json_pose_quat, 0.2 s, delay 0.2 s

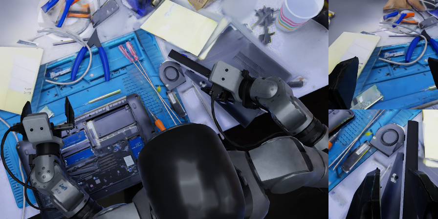R 207 -133 74, 52 53 -67, 72 -70 1, 30. L 296 217 96, 92 -24 -32, -25 -97 1, 80. Camera 51 39 1032, 14 -6 -99, -38 -92 0
{"right": {"position": [0.207, -0.133, 0.074], "rotation": [0.155, -0.841, -0.357, -0.375], "gripper": 0.030}, "left": {"position": [0.296, 0.217, 0.096], "rotation": [0.078, 0.806, -0.096, 0.579], "gripper": 0.080}}

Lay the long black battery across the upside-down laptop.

{"right": {"position": [0.209, -0.154, 0.072], "rotation": [0.146, -0.856, -0.320, -0.378], "gripper": 0.080}}
